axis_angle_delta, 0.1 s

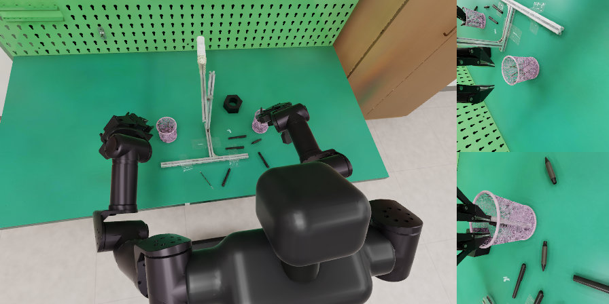R 644 -197 100, 49 22 -85, -41 91 0, 17. L 574 318 205, 49 -37 -79, 75 65 16, 29. Camera 7 184 1154, 40 -17 -90, -15 -98 11

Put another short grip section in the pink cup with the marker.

right position: 0.0 0.1 0.5; rotation: 0.02 0.99 0.13 0.1; gripper: 1.6
left position: 0.0 0.0 0.0; rotation: -0.61 -0.51 -0.61 0.1; gripper: 3.0
